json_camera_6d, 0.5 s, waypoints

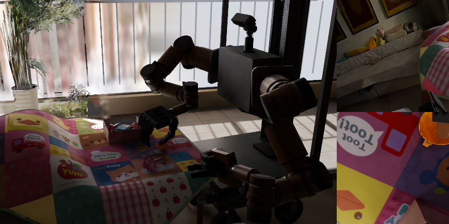R -75 160 1911, -8 94 33, 99 5 11, 53, tips -94 -73 149, -105 -127 154, -81 -145 152, -37 -90 42, -19 -109 34. L 103 282 1393, -85 49 -17, -47 -58 67, 151, tips -95 46 167, -184 208 114, -159 232 111, -37 91 42, -19 109 34. Camera 843, 0 -94 -34
{"right": {"position": [-0.075, 0.160, 1.911], "rotation": [-0.087, -0.341, 0.936, 0.993, 0.047, 0.110], "gripper": 0.053, "thumb": [-0.094, -0.073, 0.149], "index": [-0.105, -0.127, 0.154], "middle": [-0.081, -0.145, 0.152], "ring": [-0.037, -0.090, 0.042], "little": [-0.019, -0.109, 0.034]}, "left": {"position": [0.103, 0.282, 1.393], "rotation": [-0.231, -0.652, -0.722, -0.468, -0.577, 0.670], "gripper": 0.151, "thumb": [-0.095, 0.046, 0.167], "index": [-0.184, 0.208, 0.114], "middle": [-0.159, 0.232, 0.111], "ring": [-0.037, 0.091, 0.042], "little": [-0.019, 0.109, 0.034]}}

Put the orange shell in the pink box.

{"right": {"position": [-0.074, 0.175, 1.917], "rotation": [-0.090, -0.341, 0.936, 0.993, 0.047, 0.113], "gripper": 0.050, "thumb": [-0.094, -0.075, 0.148], "index": [-0.106, -0.128, 0.153], "middle": [-0.081, -0.146, 0.152], "ring": [-0.037, -0.090, 0.043], "little": [-0.019, -0.109, 0.034]}, "left": {"position": [0.103, 0.282, 1.393], "rotation": [-0.231, -0.652, -0.722, -0.468, -0.577, 0.670], "gripper": 0.151, "thumb": [-0.094, 0.046, 0.167], "index": [-0.184, 0.208, 0.114], "middle": [-0.159, 0.232, 0.111], "ring": [-0.037, 0.091, 0.042], "little": [-0.019, 0.109, 0.034]}}
